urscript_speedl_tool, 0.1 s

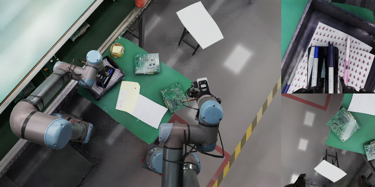R 303 1055 228, 15 89 43, -95 1 33, 88. L -246 1393 429, -4 100 2, -91 -4 42, 28. Camera 1467, 1 98 21, 100 -1 0

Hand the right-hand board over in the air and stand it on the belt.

speedl(in_tool([0.021, 0.023, 0.183, -0.28, 0.61, -0.44]), a=5) # right
rq_move(0) # right
speedl(in_tool([0.000, 0.000, 0.000, 0.00, 0.00, 0.00]), a=5) # left
rq_move(174) # left
